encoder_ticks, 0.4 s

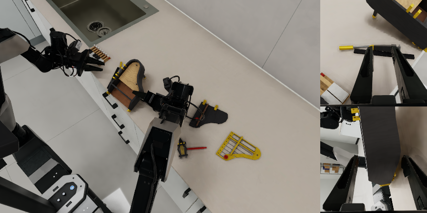R joints 21 135 -97 9 69 24, 407 -18 52, -9 97 -23, 36 -19 -91, 57. L joints 3 114 -42 -53 -58 18, 415 204 58, 51 -84 -18, -85 -52 1, 27. Camera 96 -385 750, 40 33 -85, 63 -77 -1
2286,3590,942,2155,2832,2320,57,2076,3345,1566,1441,1386,2256,27

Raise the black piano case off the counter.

2286,3588,954,2140,2829,2326,0,2076,3345,1566,1441,1386,2256,26
